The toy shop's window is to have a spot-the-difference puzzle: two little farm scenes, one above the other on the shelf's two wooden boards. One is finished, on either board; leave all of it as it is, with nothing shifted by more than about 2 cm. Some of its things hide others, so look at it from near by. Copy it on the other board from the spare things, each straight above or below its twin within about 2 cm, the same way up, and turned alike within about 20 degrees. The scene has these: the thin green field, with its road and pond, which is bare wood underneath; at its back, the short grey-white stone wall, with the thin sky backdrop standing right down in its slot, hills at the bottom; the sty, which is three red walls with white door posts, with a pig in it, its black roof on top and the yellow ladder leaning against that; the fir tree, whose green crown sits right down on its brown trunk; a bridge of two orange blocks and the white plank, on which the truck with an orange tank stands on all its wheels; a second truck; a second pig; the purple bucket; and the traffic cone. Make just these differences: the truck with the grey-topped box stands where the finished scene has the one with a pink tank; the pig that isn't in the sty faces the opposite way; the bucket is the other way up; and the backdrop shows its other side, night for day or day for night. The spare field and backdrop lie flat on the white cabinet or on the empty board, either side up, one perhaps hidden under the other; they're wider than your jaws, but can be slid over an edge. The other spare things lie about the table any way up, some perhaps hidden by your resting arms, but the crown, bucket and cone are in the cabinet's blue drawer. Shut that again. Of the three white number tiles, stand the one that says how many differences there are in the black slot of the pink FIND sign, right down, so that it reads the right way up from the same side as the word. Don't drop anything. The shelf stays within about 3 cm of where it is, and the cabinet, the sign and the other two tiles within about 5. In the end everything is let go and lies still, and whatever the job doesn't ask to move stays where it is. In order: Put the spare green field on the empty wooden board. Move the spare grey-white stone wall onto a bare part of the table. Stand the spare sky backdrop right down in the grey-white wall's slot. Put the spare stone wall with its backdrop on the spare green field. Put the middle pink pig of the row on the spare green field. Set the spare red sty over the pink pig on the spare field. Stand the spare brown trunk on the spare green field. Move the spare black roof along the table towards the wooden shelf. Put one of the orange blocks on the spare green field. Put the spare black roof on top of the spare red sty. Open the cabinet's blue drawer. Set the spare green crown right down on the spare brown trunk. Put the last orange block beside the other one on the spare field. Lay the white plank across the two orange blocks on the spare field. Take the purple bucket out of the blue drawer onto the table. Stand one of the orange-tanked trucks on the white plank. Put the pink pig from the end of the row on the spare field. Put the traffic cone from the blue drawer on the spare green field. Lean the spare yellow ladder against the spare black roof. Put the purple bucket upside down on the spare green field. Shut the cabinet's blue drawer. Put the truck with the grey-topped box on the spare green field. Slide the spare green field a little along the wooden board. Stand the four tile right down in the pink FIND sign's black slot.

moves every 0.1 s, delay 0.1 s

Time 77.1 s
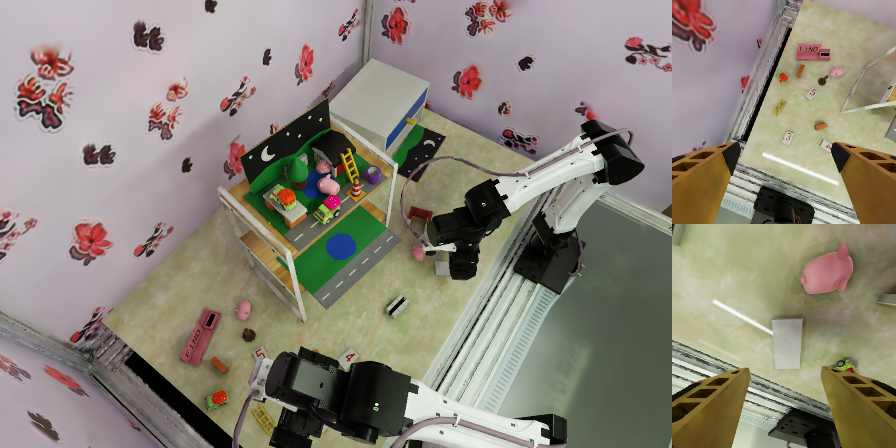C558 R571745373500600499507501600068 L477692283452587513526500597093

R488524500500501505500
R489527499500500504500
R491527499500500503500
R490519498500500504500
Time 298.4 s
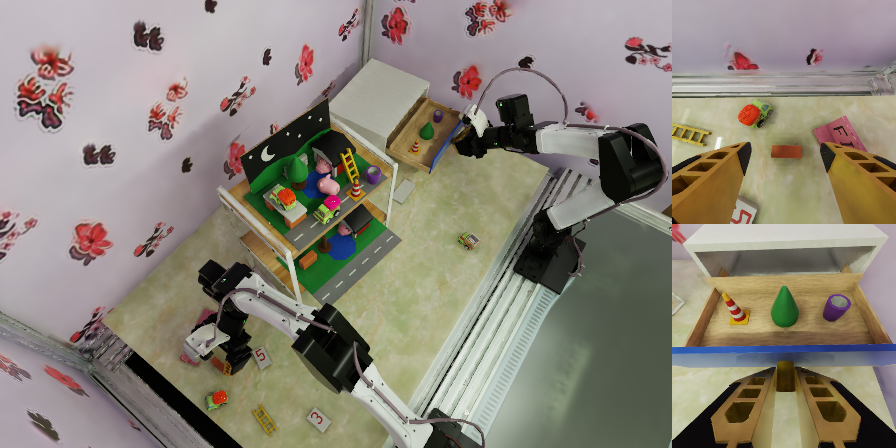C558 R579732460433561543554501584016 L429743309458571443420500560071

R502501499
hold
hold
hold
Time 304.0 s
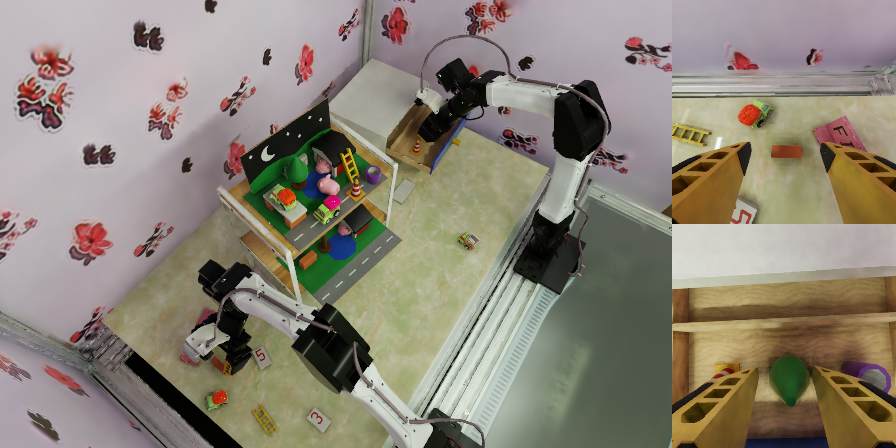C558 R560733471461588526557501582052 L429743309458571443420500560071

R501503501501499500500
R502501502500500500500
R502499502
R502499502
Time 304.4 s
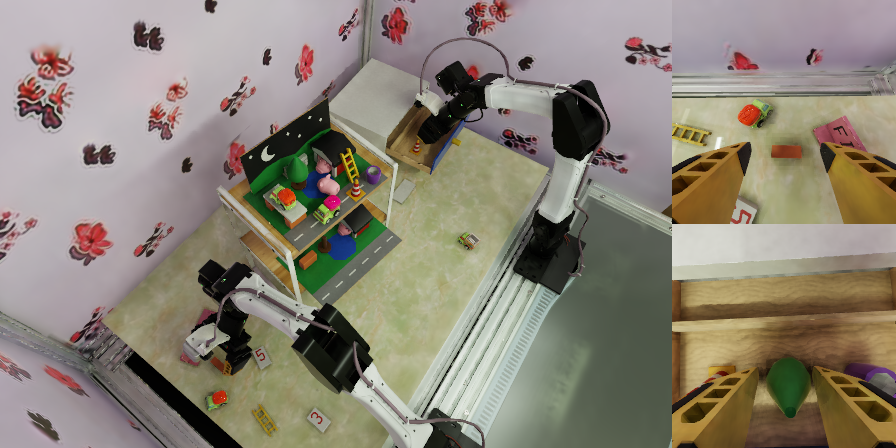C558 R560735471461588527557501582052 L429743309458571443420500560071

R501499501
hold
R502499501
R502499502
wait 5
R500499500500499500478
R500499500500499500478
R500499500500500500488
R500499500500500500491
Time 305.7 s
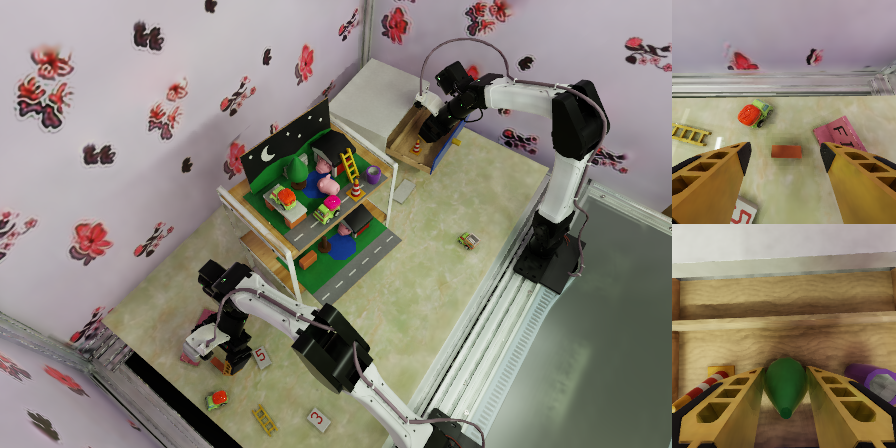C558 R560735471461588526556500583039 L429743309458571443420500560071

R500498500500500500491
R500499500500500500491
R502485497499501500490
R504473495
R504462492498502499490
R503457488498502499490
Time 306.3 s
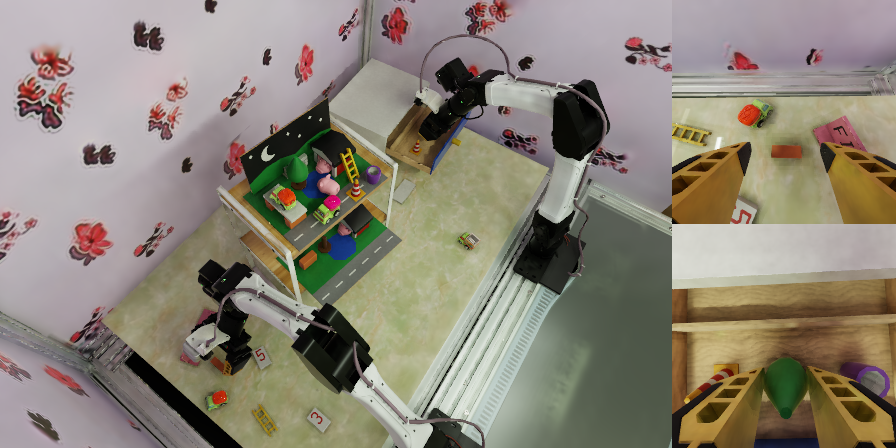C558 R560732472461589526556501583039 L429743309458571443420500560071

R494455486498503498490
R485454485498505498490
R465453481500506500490
R451459478500506501490
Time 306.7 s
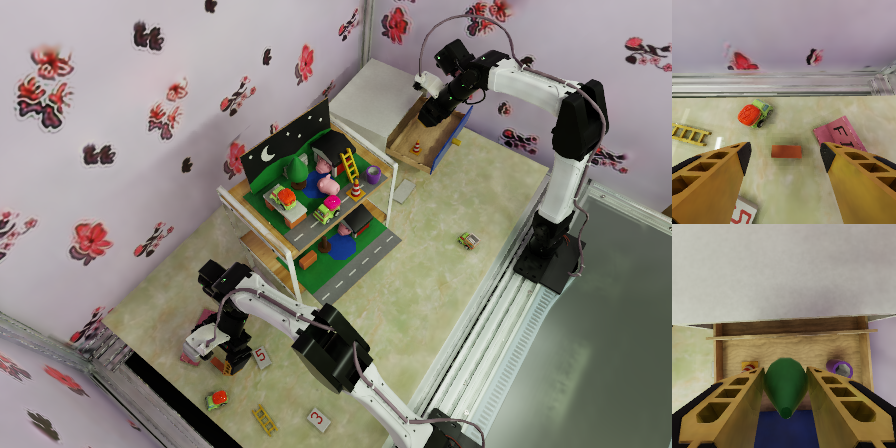C558 R555717471461588527557500582039 L429743309458571443420500560071

R445481472497506497490
R446499467495506494490
R456512474495505493490
R464516481496504494490
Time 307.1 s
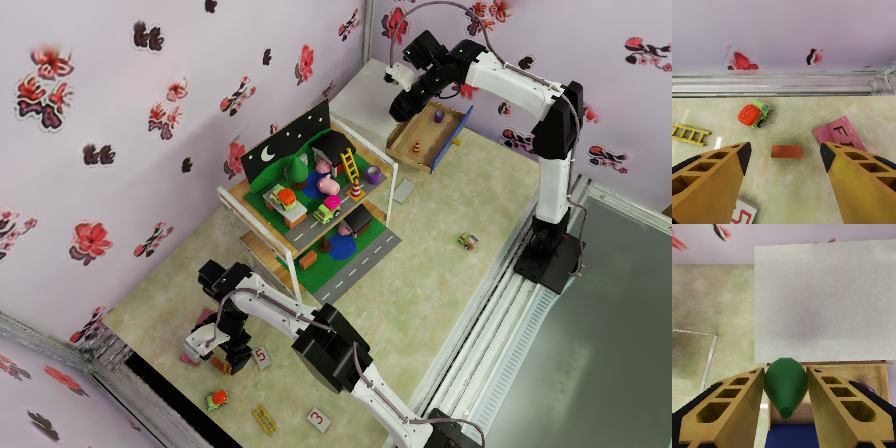C558 R534707462458587526555501583039 L429743309458571443420500560071

R483513494499504497490
R497508501501505500490
R505503503502505500490
R504501503502504501490
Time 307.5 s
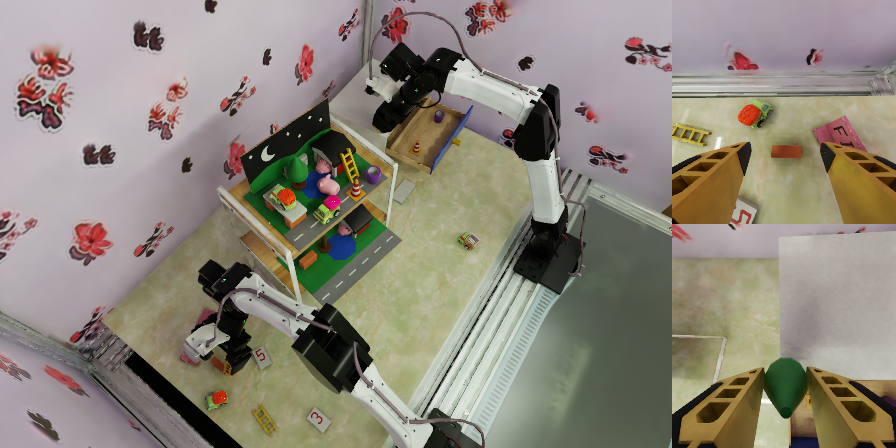C558 R526712458462589523555502584039 L429743309458571443420500560071

R502493504503504502490
R502492504503504502490
R502492504503504502490
R502493503503503502490
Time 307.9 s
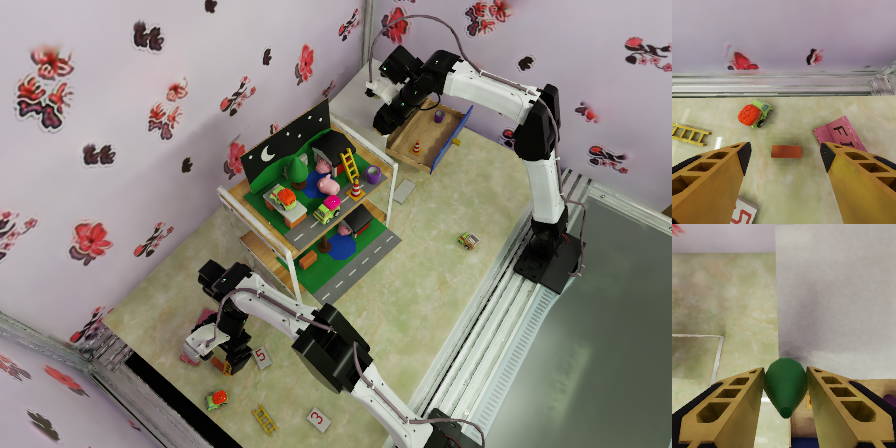C558 R527713458463590523556502583039 L429743309458571443420500560071

R502492502503502502490
R501491501502501502490
R500491500502500502490
R499494500
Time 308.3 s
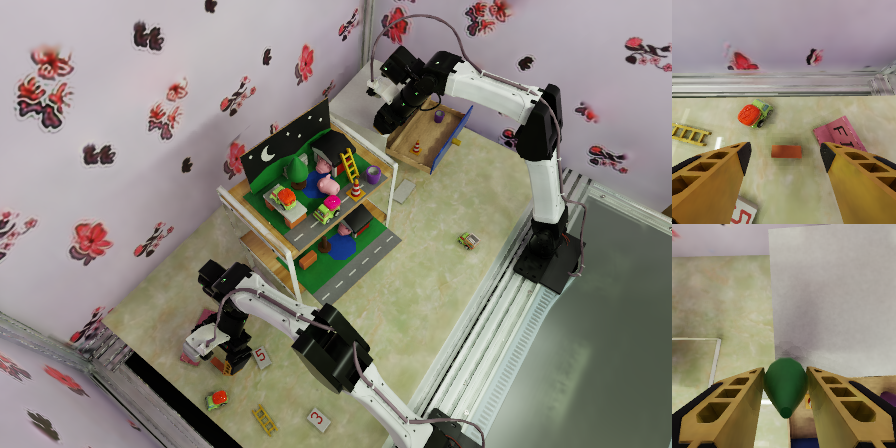C558 R527713459463589526558501582039 L429743309458571443420500560071

R499498500
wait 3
R499503501501500500490
R498506503
R499513503502500499490
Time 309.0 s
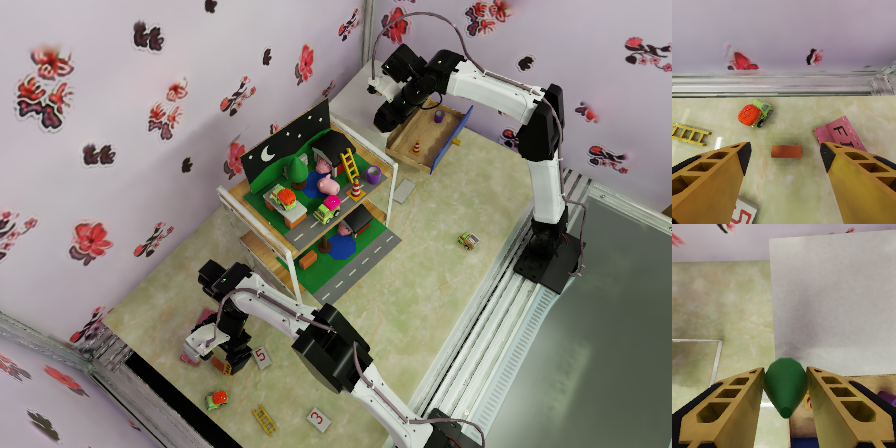C558 R527712459461588527558500581039 L429743309458571443420500560071

R500518501
R501520500500500498490
R500514500
R499507500
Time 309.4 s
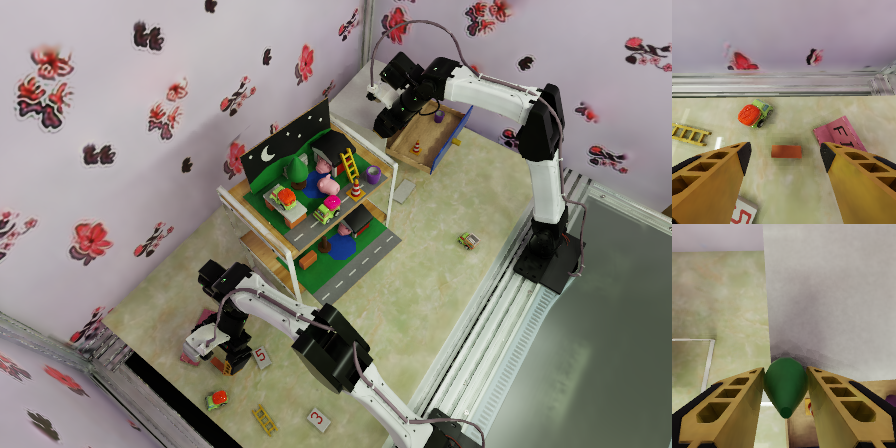C558 R527717459464589527558499581039 L429743309458571443420500560071

R500506499500500500490
R501503499
R501503499
R501503498
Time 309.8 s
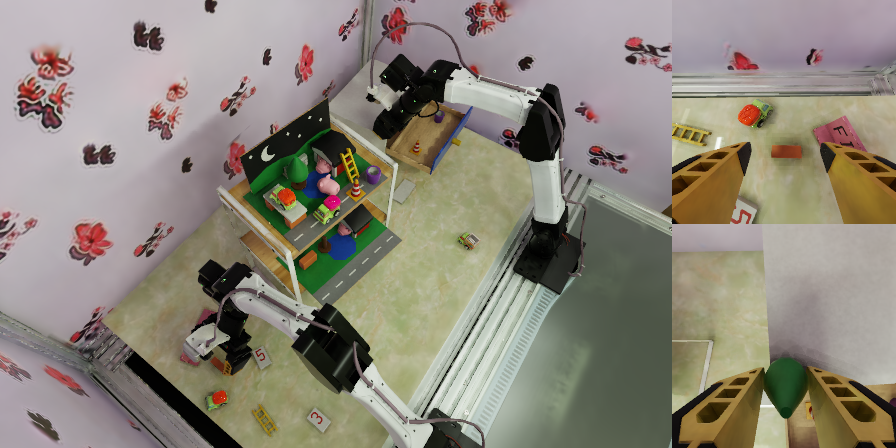C558 R527718459463589528559499581039 L429743309458571443420500560071

R501503498
R501503499
R501503499
R501503499
R501503499
R501503499
R501503499
R501503500
R502503500
R501503500
R501503499
R501503499
R501502499
R501502500
R501502500
R501502499
R501502499
R501502499
R501502500
R501502500
R501502500
R501502499
R501502499500500499527
R501502499500500499527
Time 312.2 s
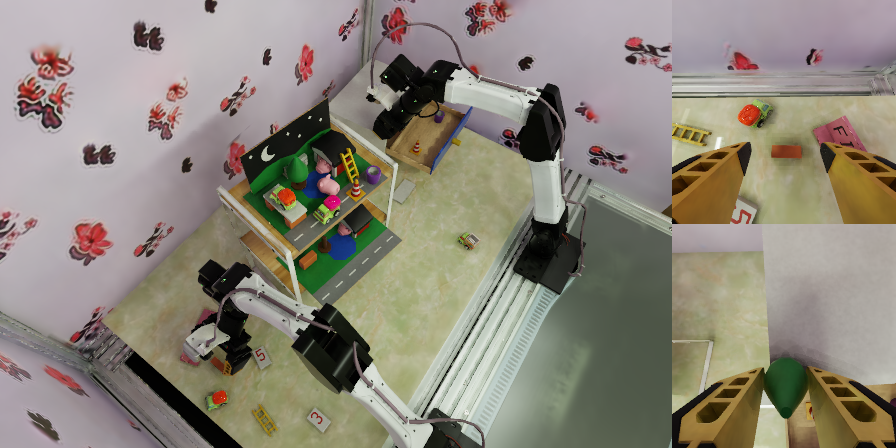C558 R527718459463589528559499581043 L429743309458571443420500560071

R501501500500500499518
hold
R498499500
R498499501
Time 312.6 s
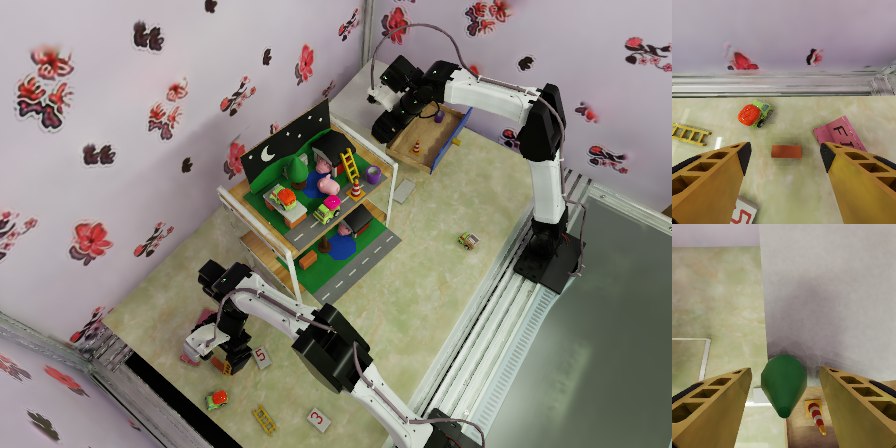C558 R528719459465589528559498581065 L429743309458571443420500560071

R498499501
R498499501
R503491500499500501500
R509483500497501501500
R511476495498501500500
R510469492500500500500
R501460501507500505500
R491450510515500511500
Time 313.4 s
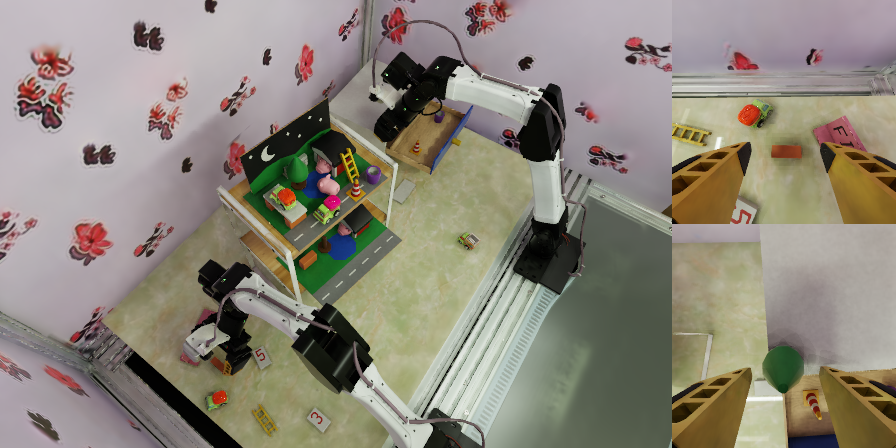C558 R530716458467591526559498581065 L429743309458571443420500560071

R480449521526501514500
R469450529534502516500
R462450528540504518500
R459451526542505518500
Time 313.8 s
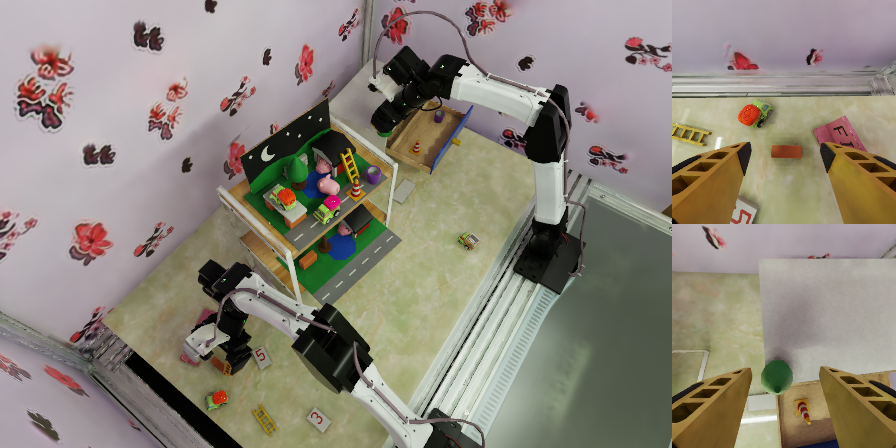C558 R526709463461581543561488578065 L429743309458571443420500560071

R463445522542509521500
R467434519541511524500
R475429513539513527500
R483426508537515529500
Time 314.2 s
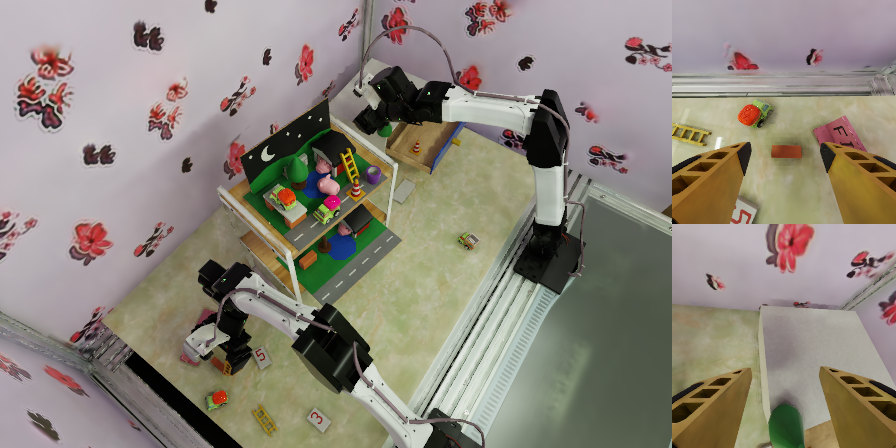C558 R515705466456558568566469569065 L429743309458571443420500560071

R490438503533516529500
R494449498529517528500
R502457493525517528500
R508462490522517529500
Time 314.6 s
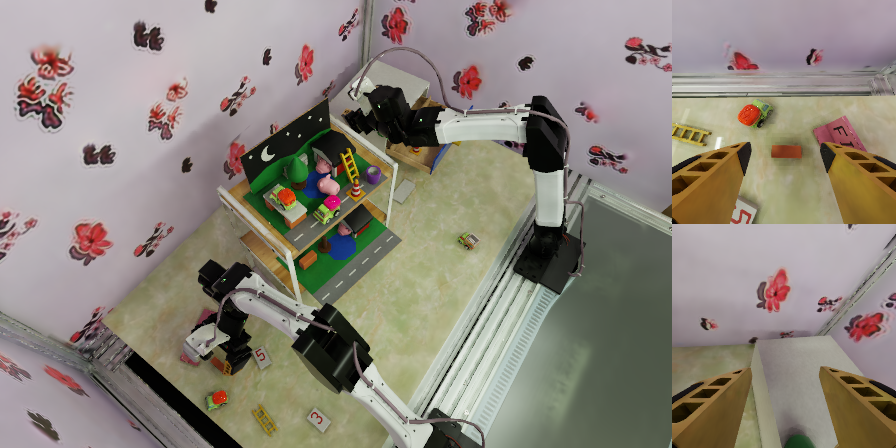C558 R510698465457529585578465552065 L429743309458571443420500560071

R515476488518517528505
R519486487515516528505
R523500485512515526500
R525512484509514524500
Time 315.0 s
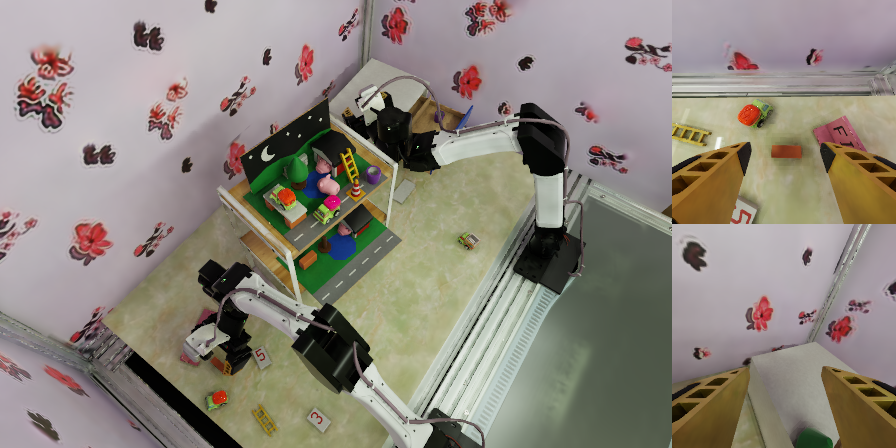C558 R513695460465506594590476535069 L429743309458571443420500560071

R529522483507513522500
R533527482506512521500
R536528482504511519500
R537528482503510518500
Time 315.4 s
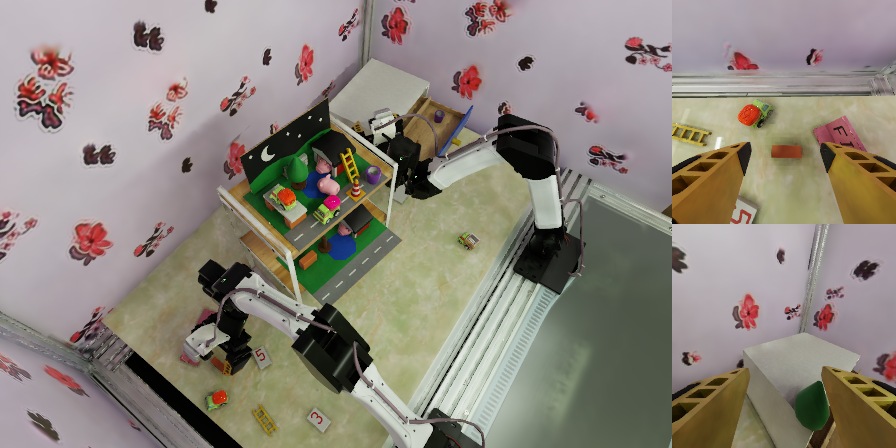C558 R521705455476496597597488523069 L429743309458571443420500560071

R533523483502507512500
R529521484501504507500
R516506492501501506500
R503493500502500507500
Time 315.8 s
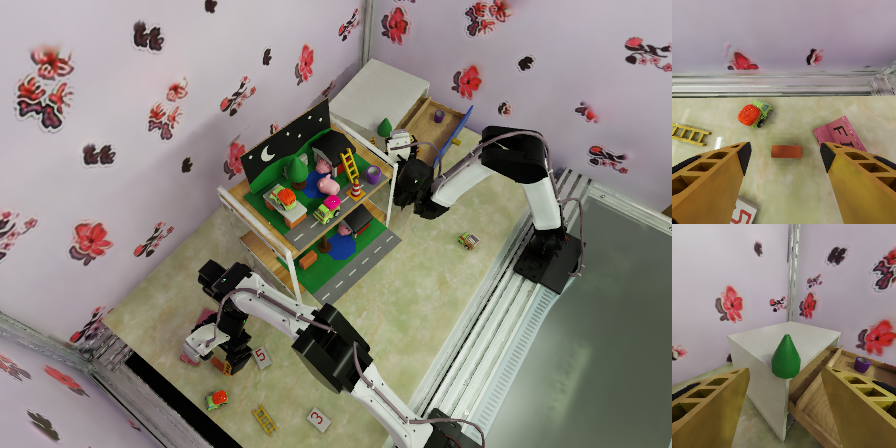C558 R531714450484494598599495516069 L429743309458571443420500560071

R497489503502499506500
R496491502502499505500
R496492500502499504500
R496493500501499504500
